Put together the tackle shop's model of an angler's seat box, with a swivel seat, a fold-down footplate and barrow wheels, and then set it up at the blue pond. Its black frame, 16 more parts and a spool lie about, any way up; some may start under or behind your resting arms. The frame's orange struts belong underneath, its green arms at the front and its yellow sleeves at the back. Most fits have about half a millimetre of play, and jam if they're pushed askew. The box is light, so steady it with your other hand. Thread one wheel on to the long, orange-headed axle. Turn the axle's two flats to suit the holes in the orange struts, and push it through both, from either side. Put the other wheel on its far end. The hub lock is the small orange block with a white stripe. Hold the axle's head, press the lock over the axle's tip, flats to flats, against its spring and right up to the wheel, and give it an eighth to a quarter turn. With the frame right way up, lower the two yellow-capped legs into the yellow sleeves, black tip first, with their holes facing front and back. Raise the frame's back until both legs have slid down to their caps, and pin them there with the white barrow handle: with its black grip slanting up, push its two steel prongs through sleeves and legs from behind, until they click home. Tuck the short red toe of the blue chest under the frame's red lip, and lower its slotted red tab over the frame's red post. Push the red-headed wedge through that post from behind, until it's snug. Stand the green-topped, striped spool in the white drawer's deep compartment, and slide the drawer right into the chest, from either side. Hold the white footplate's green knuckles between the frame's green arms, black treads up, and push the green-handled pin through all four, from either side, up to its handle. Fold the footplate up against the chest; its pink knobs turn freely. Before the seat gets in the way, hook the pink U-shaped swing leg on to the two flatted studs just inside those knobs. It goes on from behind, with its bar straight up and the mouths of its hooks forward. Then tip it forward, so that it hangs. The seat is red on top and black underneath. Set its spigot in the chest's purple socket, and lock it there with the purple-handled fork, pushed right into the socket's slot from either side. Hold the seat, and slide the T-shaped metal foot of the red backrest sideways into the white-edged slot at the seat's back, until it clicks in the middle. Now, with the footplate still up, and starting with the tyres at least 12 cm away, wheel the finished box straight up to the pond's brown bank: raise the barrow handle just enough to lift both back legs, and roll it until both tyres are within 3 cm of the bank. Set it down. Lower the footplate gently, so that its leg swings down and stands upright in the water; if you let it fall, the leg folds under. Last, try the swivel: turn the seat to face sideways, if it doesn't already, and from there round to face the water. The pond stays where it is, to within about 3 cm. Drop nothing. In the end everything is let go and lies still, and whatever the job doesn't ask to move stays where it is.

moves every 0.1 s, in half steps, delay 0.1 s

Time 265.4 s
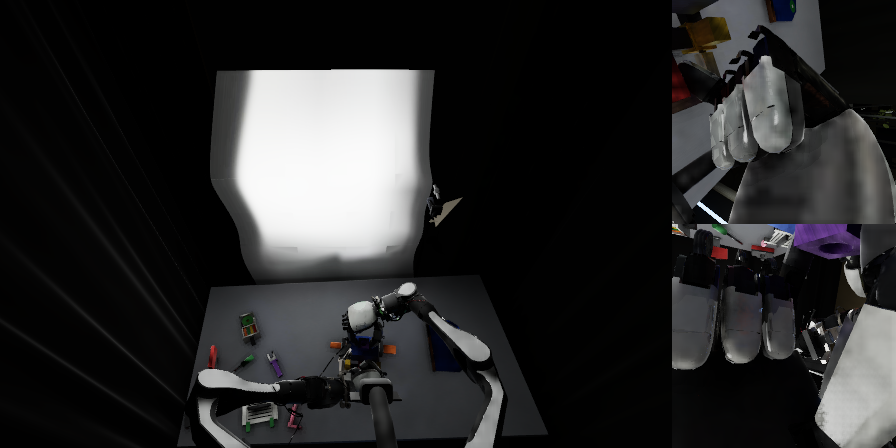C546 R519768370494578438600501491033 L517779350503597524600499490013

R496500495 L497498510
R496500495 L497498510
R498500497 L497498510
R498500497 L497498510
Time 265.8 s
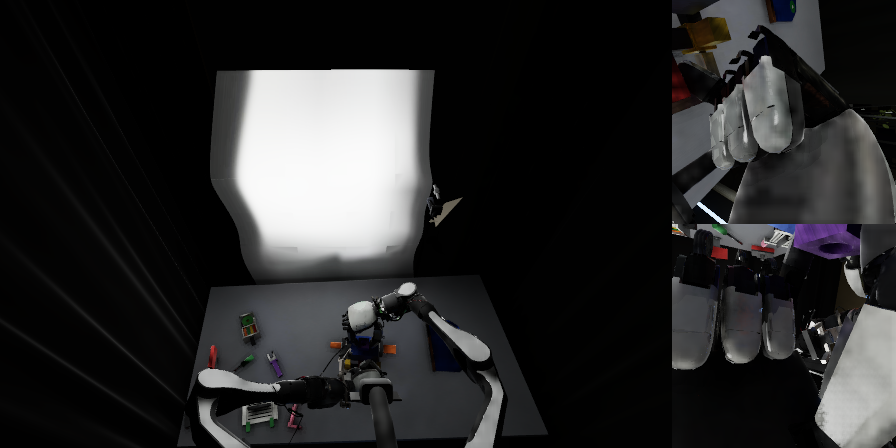C546 R519768370494578438600501491033 L517779350503597524600499490013

R498500497 L496498508
R498500497 L496498508
L497498510
L497498510
L496498508
L496498508
L496498508
L496498508503500500518
L497498510503500500518
L498498507503500500514
R504500505 L500500500500500500508
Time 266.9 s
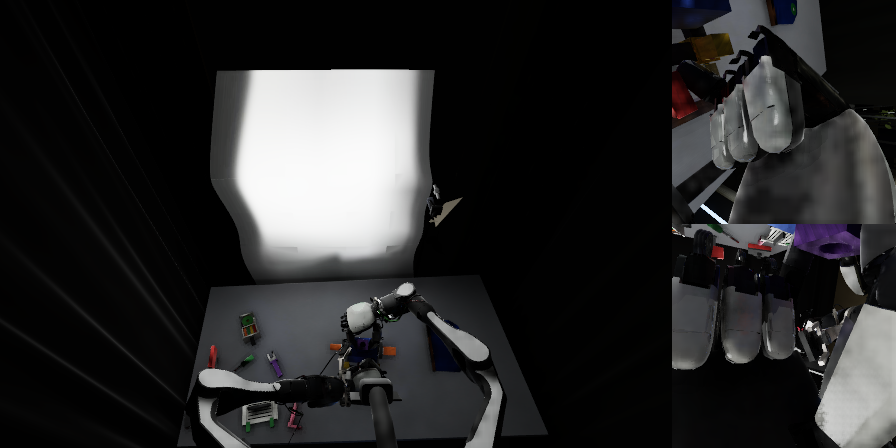C546 R518768368496577436600501494033 L517779352503596526600500490017

R511500517504506499490 L502502493497500500506
R511500517504506499490 L502500493499500498506
R510500515504506499490 L502500496499500498505
R508500514 L502500496499500498505
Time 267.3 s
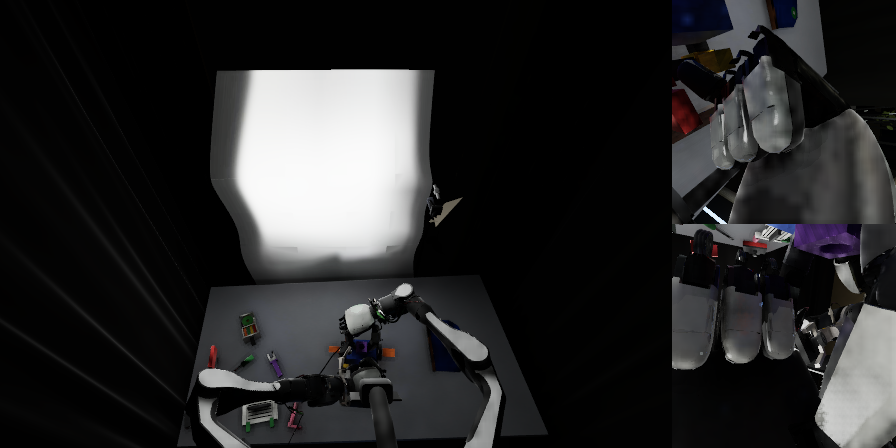C546 R517768367496576436600501494033 L517778352503596527600500491019

R507500509 L500500497500500500505
R505500506 L499500498500500500505
R504500505 L499502498500500500505
R502500503 L500502500500500500505
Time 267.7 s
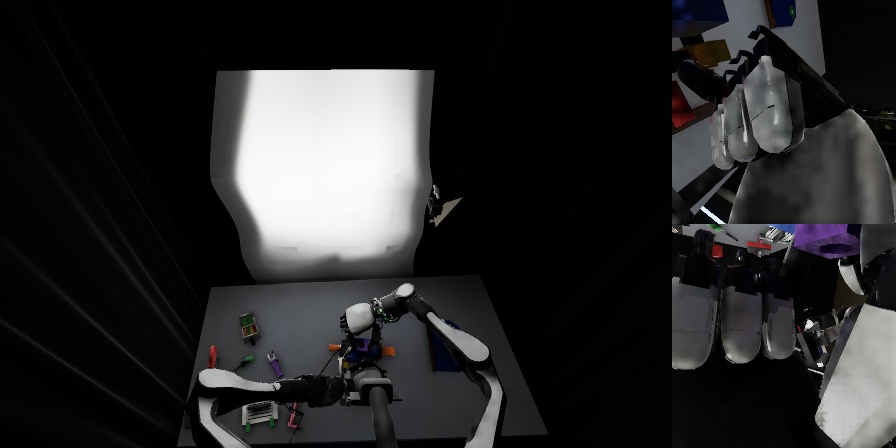C546 R517768368495577436600501493033 L517778352503596526600499490020

hold
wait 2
L497486492500500497500
L492474483501502494500
L489458473502502483500
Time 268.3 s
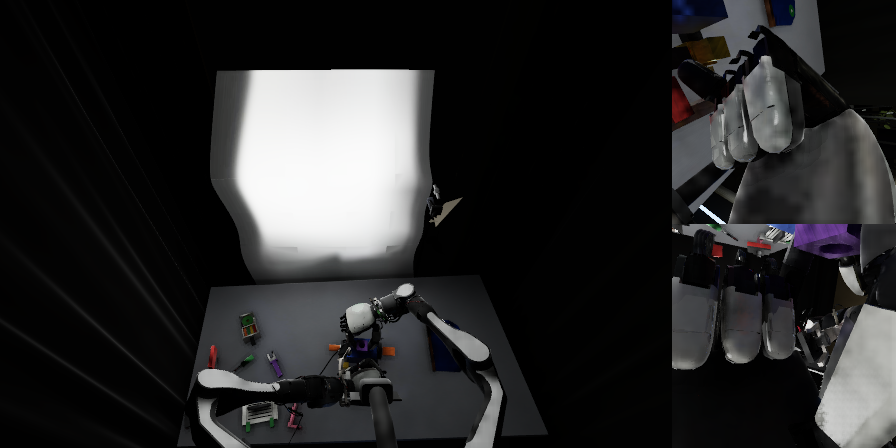C546 R517768368495577436600501493033 L517777351504596526600498490020

L486450470504504476500
L460458481498494481500
L436466500493484491500
L445478508492486496500
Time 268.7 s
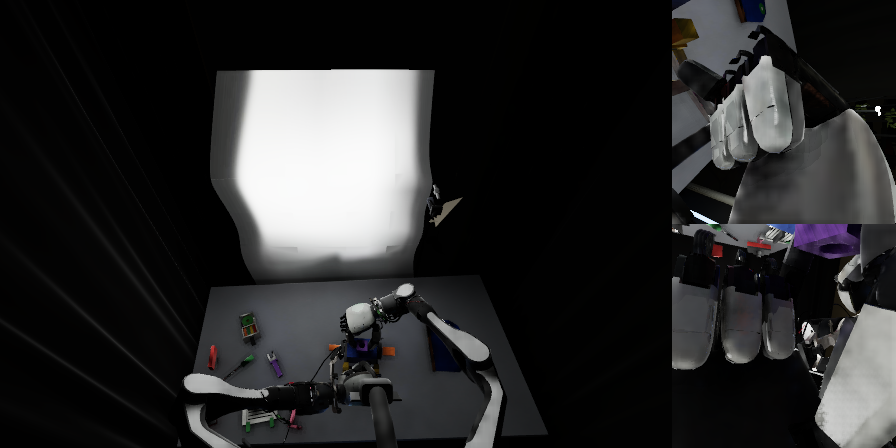C546 R517768368495577436600501493033 L513769346516595526599485491020

L453486514489480493500
L455492518484474490500
L454498519479470486515
L449498525480468488515
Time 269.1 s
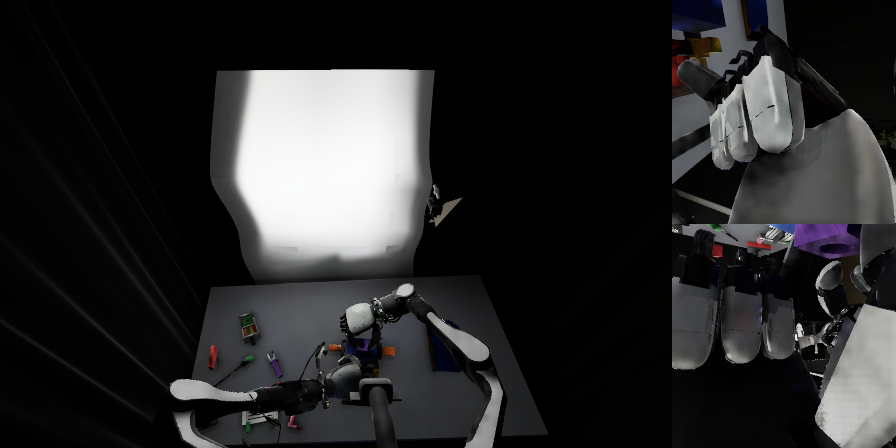C546 R517768368495577436600501493033 L504767348519596519598479507021

L450500527482466486524
L451500526482466484520
L453502524482466484526
L450500527483466485521
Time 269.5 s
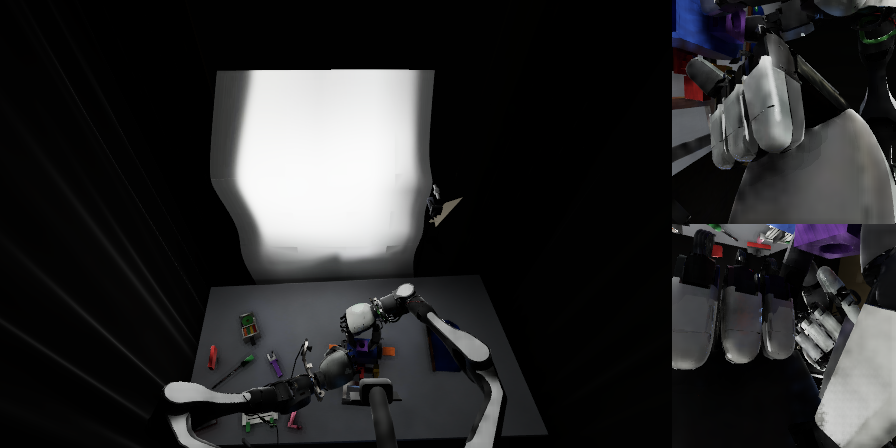C546 R518768368495577436600501493033 L496767352525596512592473528037

L450500527485466484526
L450500527486466486521
L450502527486464486515
L453500527488464484510
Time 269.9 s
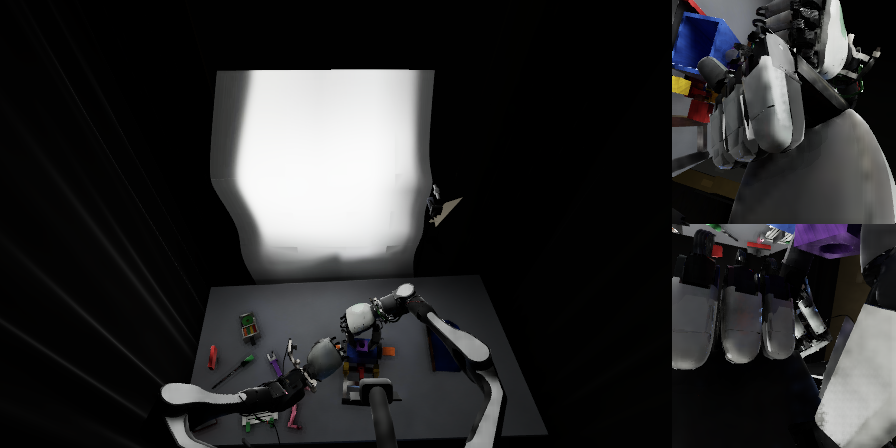C546 R518768368495577437600501493033 L486767357534594507578467553060

L451500526489464483507
L451500526489464483506
L451500526490464485505
L451500526490464485505
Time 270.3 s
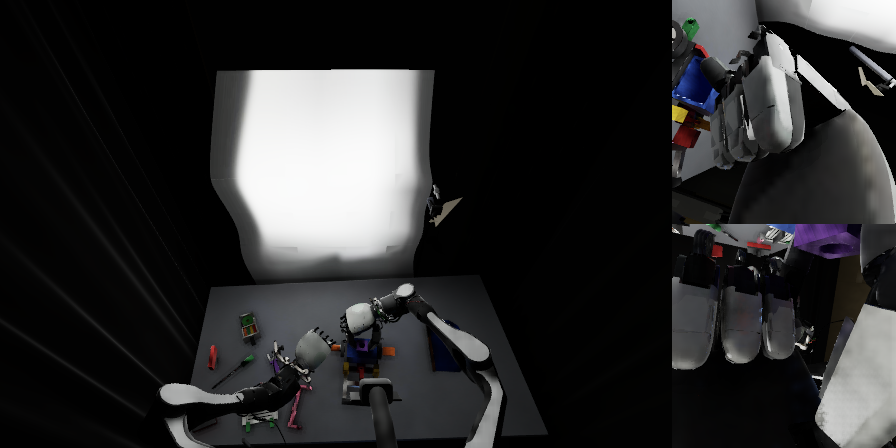C546 R518768368495577437600501493033 L478767362543590509559464573064

L453502524492464483505
L456504525494464482500
L457504523494464482500
L456504525495464484500
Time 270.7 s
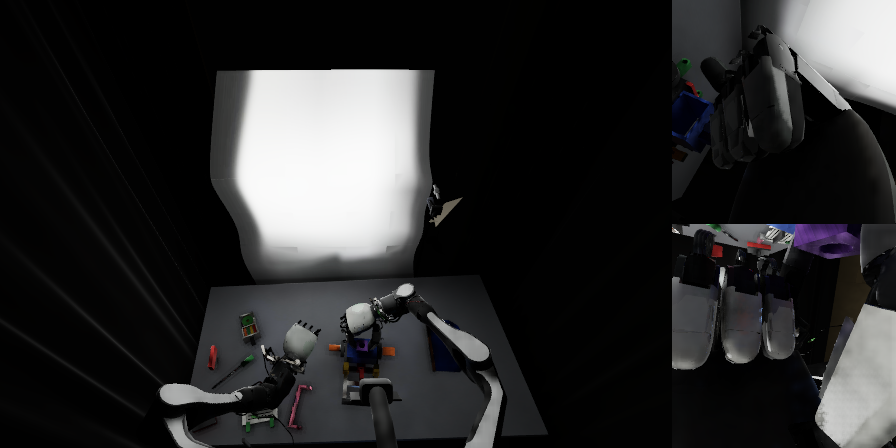C546 R518768368495577437600501493033 L470767366549586515538463585064

L457506523495464484500
L459506525495464484500
L459508525496464482500
L459508525496462482500
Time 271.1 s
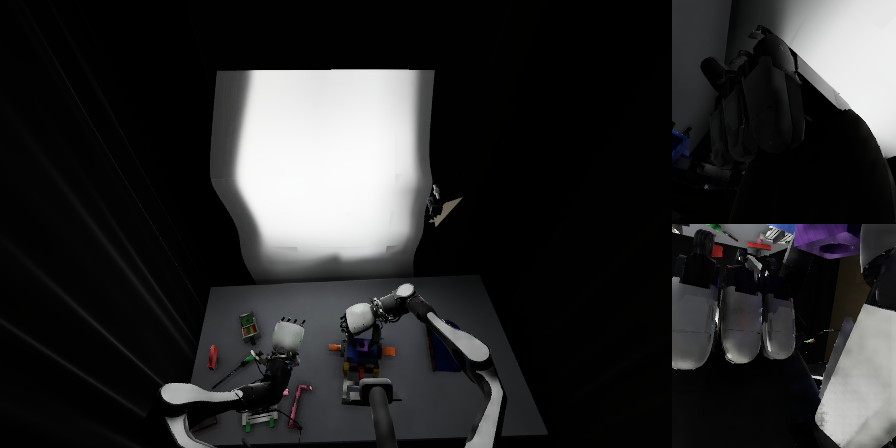C546 R518768368495577437600501493033 L460768371554580526509464593065

L457510523496462482500
L462508523496464482500
L460510524498464484500
L461510525498462484500
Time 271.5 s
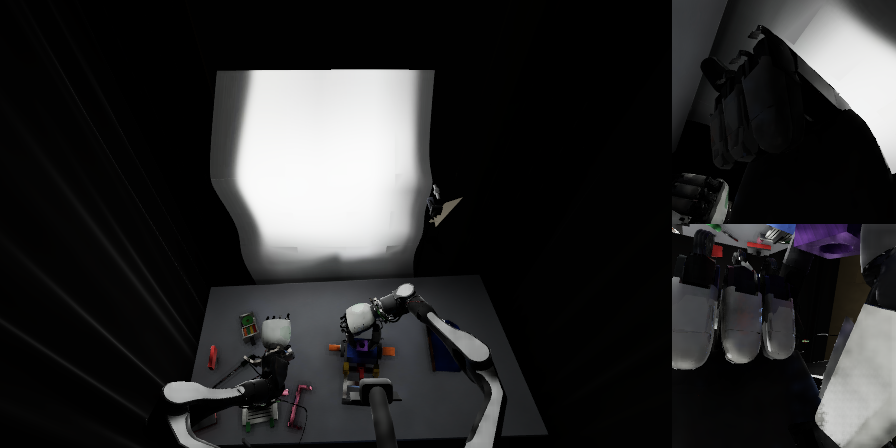C546 R518768368495577437600501493033 L452769375555576536484467593065

L463514524499462486500
L465514523499462486500
L463514521499462486500
L463514521498462484500
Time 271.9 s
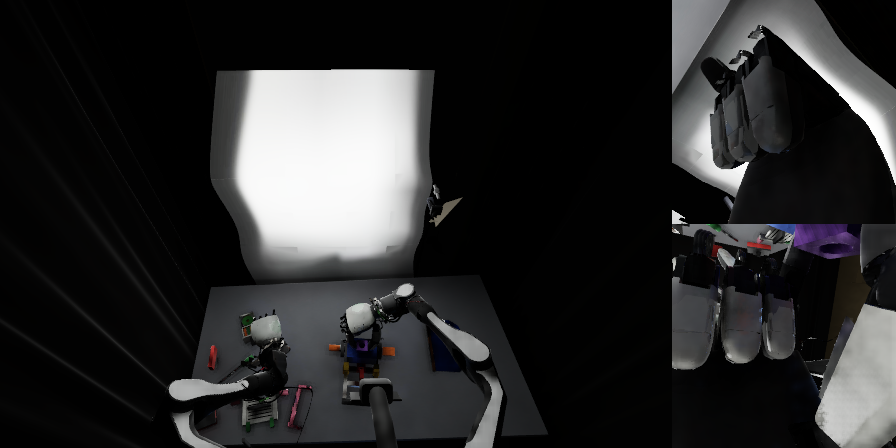C546 R518768368495577437600501493033 L443772380550570551455471584065

L463514521499462486500
L465514523500462487500
L467514523502462486500
L469514522500464484500
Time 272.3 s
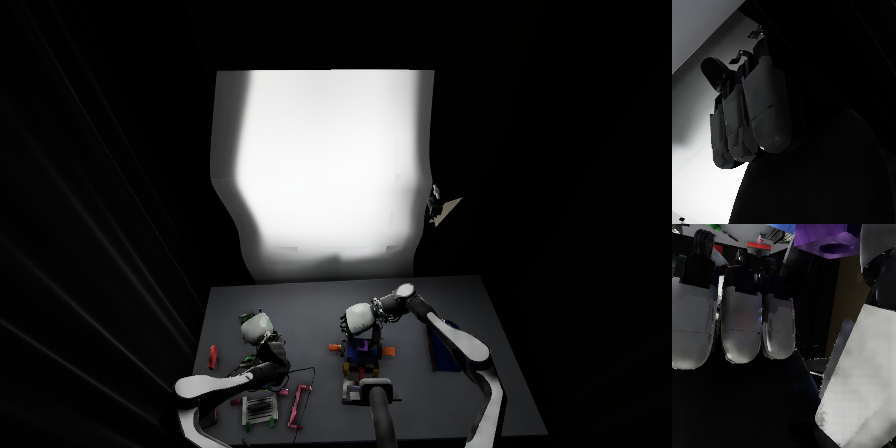C546 R518768368495577437600501493033 L436774384541566563432476570065

L466514522500462487500
L466512522500462487500
L469512522500462487500
L471514521500462487500
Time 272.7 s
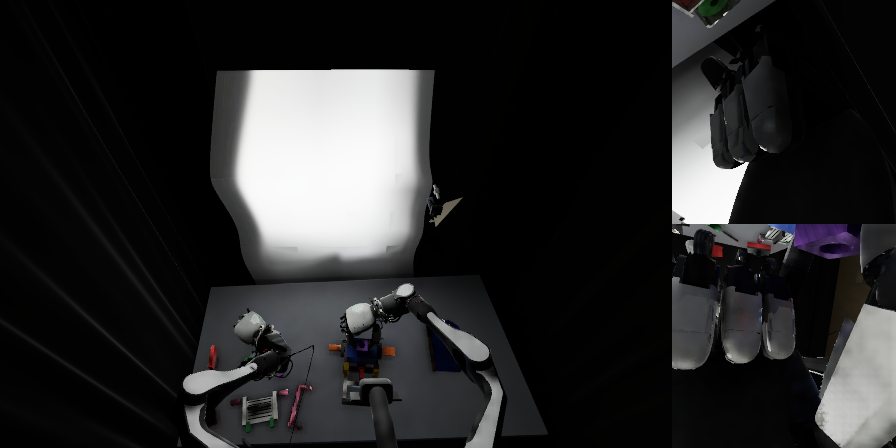C546 R518768368495577437600501493033 L428776388530563572415483550065

L472514520501462489500
L474512518501462489500
L474512518501460489500
L475512520501460489500
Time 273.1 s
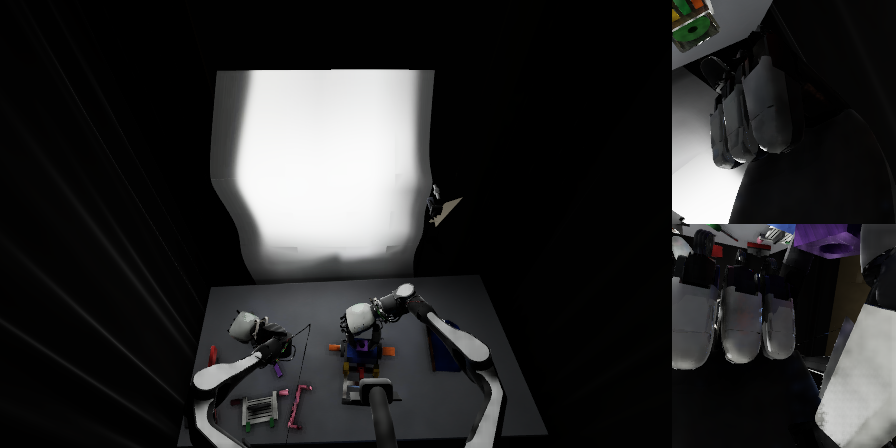C546 R518768368495577437600501493033 L422779391514561578404490526065

L476512519503462490500
L478512517503462490500
L478510517503462490500
L480510516504460492500
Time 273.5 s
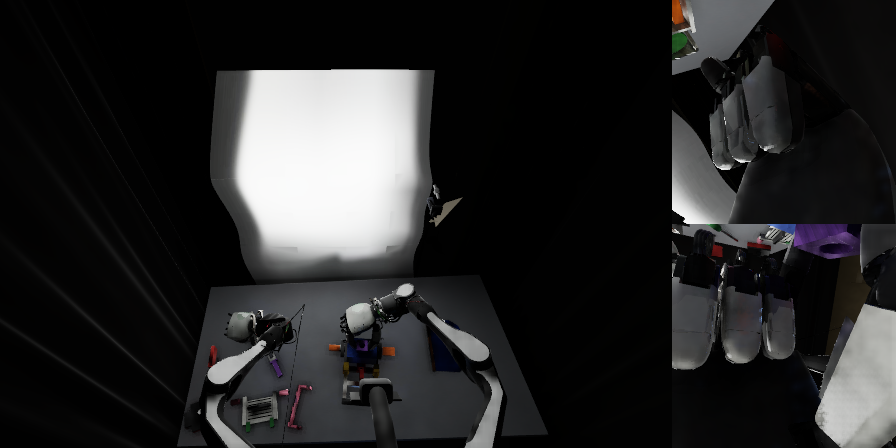C546 R518768368495577437600501493033 L416780394497559581400496499065

L481512515505460493500
L487514513503462495500
L497510510502476496500
L504512505502488499500
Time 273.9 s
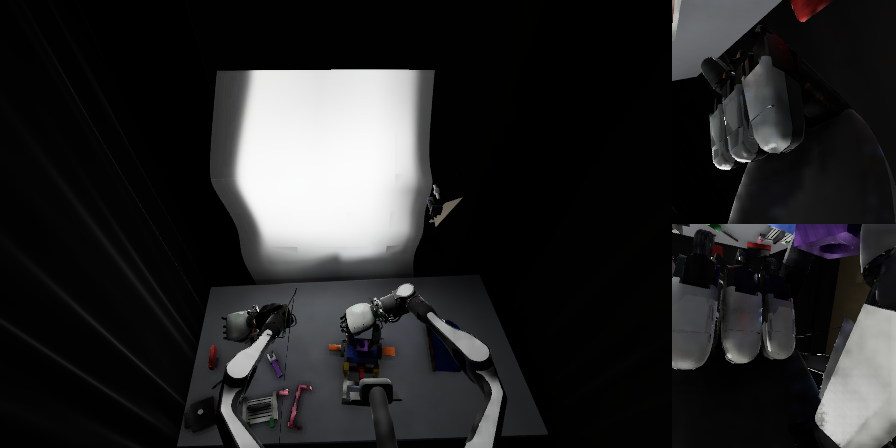C546 R518768368495577437600501493033 L411782396480557579403500475065

L503516498500492500500
L502518496500492500500
L499518496501492502500
L500516497501492502500
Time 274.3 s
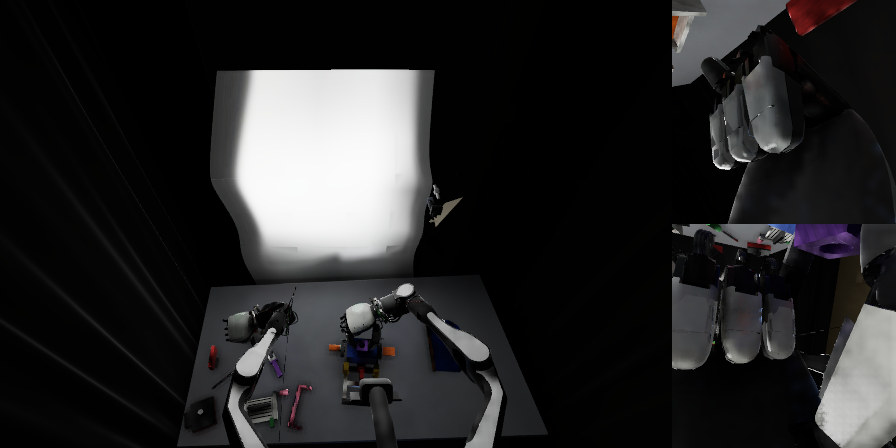C546 R518768368495577437600501493033 L411784396475557578405501468065

L500516497500494503500
L502512499
L502508499
L503504500
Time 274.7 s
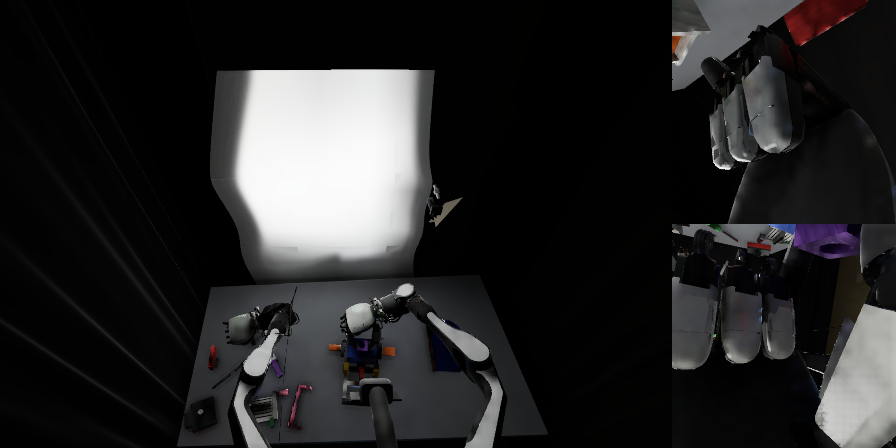C546 R518768368495577437600501493033 L411787396470557577407499464065

hold
hold
L503512495502498499500
L507520489502496499500
L510524487
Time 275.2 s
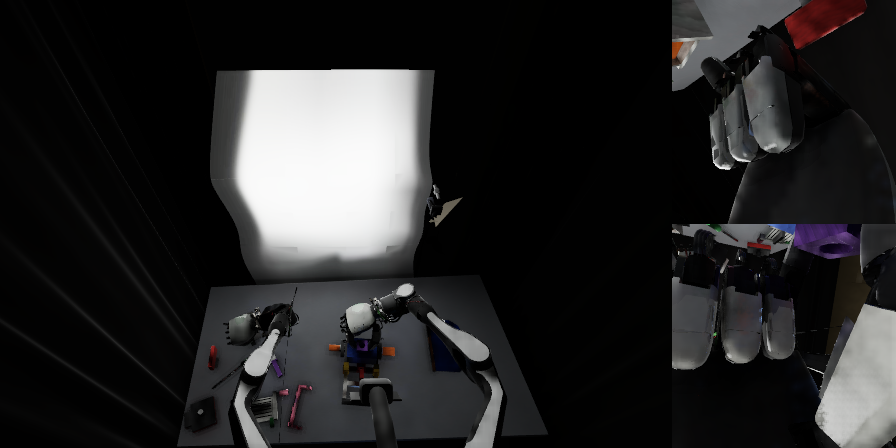C546 R518768368495577437600501493033 L411787396470556577407500464065

L511520491
L508514494499498498500
L505514493
L505514493
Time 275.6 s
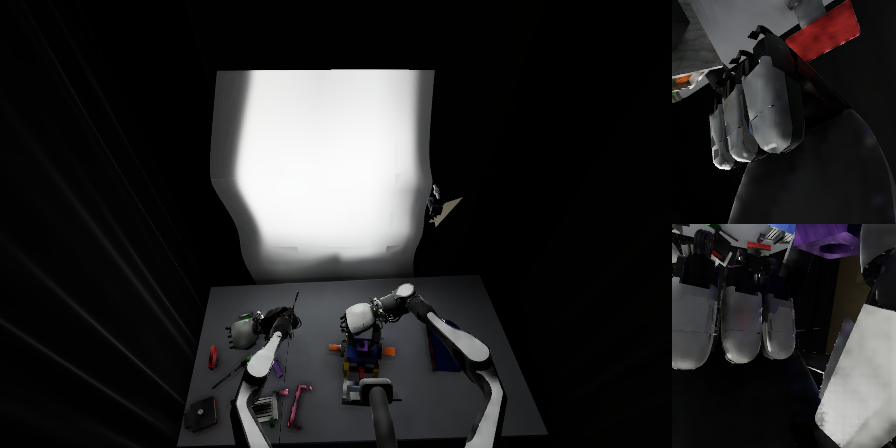C546 R518768368495577437600501493033 L413791394469556577407500462065

L505514493
L503512495
L503506498
hold
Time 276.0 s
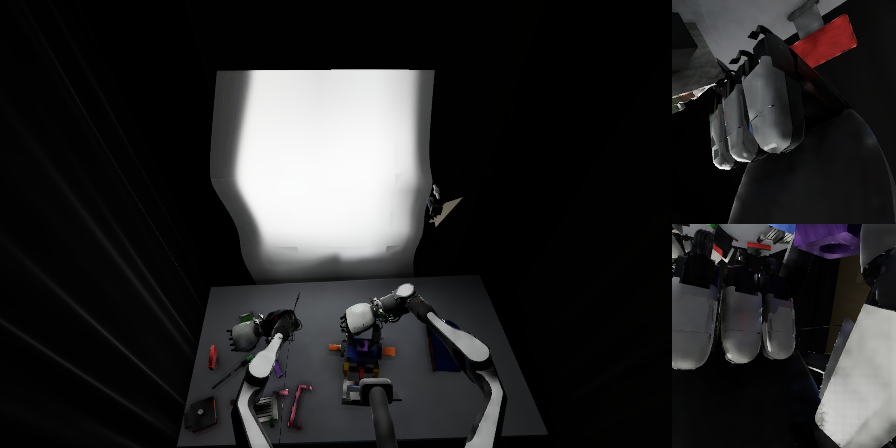C546 R518768368495577437600501493033 L413794392469557576408500462065

hold
hold
L500500500500500500460
L501500502500500500460
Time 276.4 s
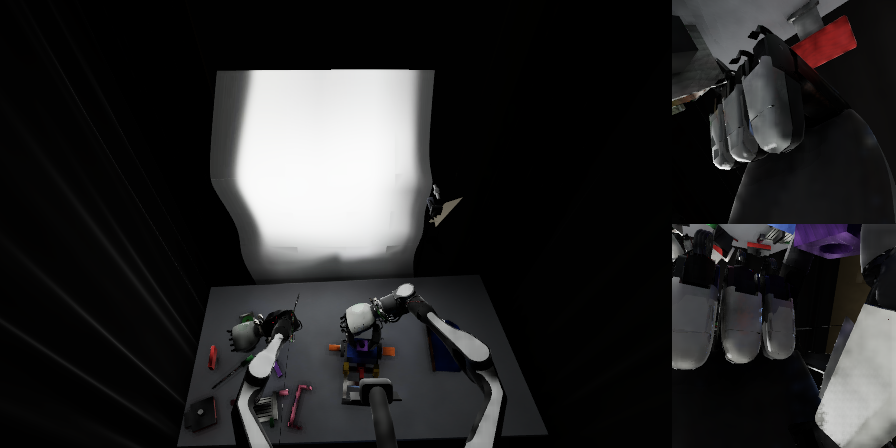C546 R518768368495577437600501493033 L413794392469557576408500462065

L500500500500502500460
L501500502500502500460
L500500500500500500460
L500500500500500500460
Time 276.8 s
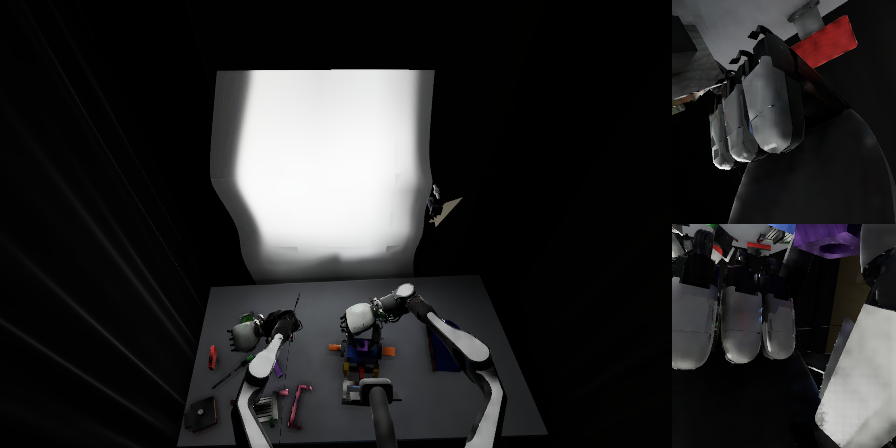C546 R518768368495577437600501493033 L413794392469557576408500462055

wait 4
L496474511502508499490
L492448522503518498490
L496448518505528496490
L495458507506534498490
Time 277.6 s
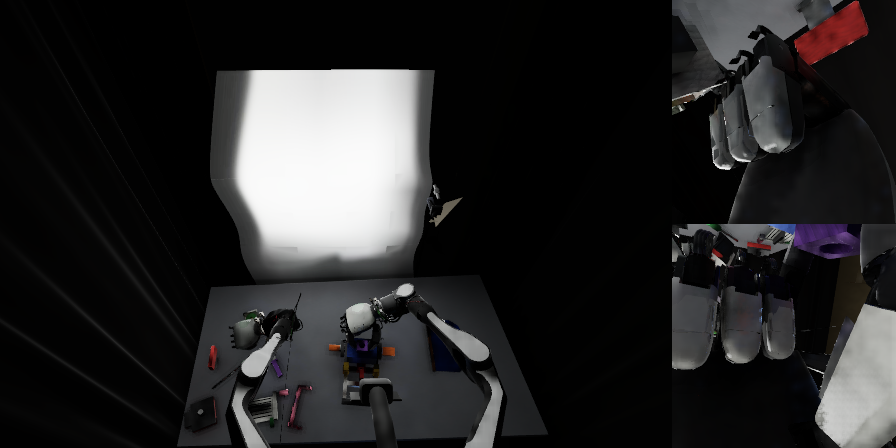C546 R518768368495577437600501493033 L416790395478557579404503471055

L502472493503536500490
L513480487500538500490
L523484487502538499490
L524486486503538500490
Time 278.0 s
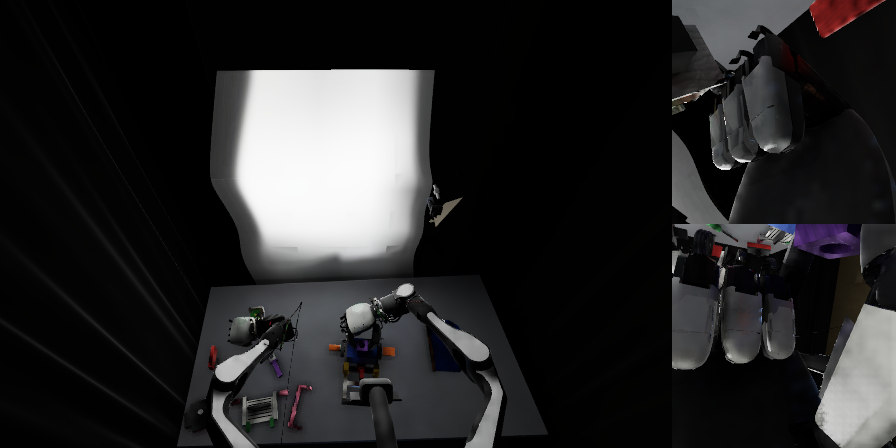C546 R518768368495577437600501493033 L419786394499557582400505496055

L524486486504538502490
L527486486504538502490
L529486485503538500490
L532484485503538500490
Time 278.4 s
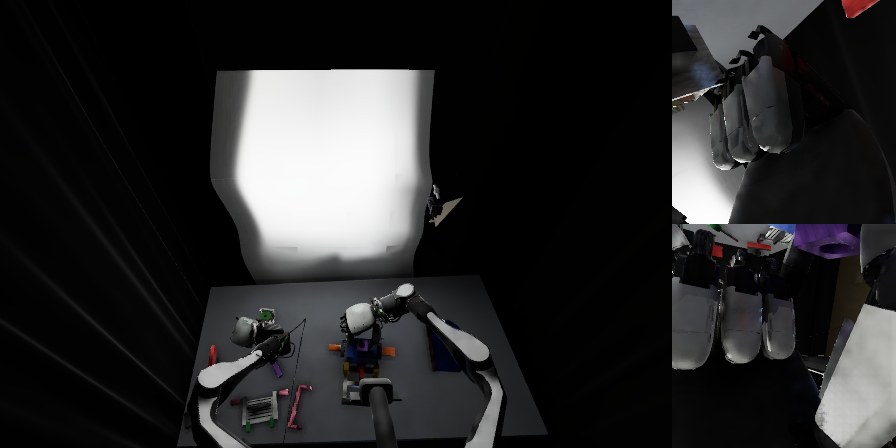C546 R518768368495577437600501493033 L425785391521556580403505522055

L533484484504538502490
L536484484504538502490
L538484483503538500490
L538484483503538500490
